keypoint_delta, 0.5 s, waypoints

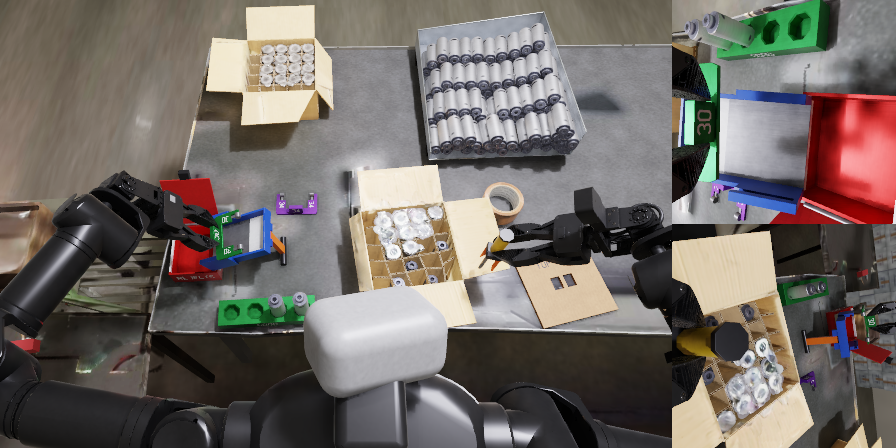R 312 890 404, -76 63 17, 21 -1 98, 22. L -285 978 478, 52 85 8, -15 1 99, 36. Camera 1153, -1 89 46, 100 1 0

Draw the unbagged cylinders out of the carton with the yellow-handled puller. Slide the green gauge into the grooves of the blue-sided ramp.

R358518514506501469486501428 L520531534526487454511488524
